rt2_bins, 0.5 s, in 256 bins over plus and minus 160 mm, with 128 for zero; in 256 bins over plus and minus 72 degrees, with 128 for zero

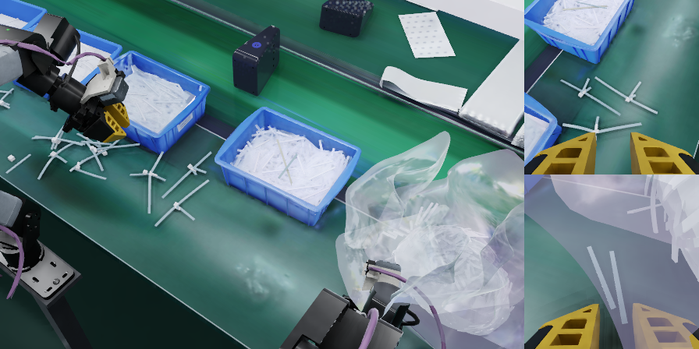R 311 -248 22, 78 30 -55, 36 -93 0, 19. L 242 260 184, 38 -63 -68, -86 -52 0, 20. Camera -191 -387 932, 51 39 -77, 60 -80 0

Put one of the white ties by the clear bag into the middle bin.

0 128 125 112 128 135 127 200 128 128 128 128 128 128 201
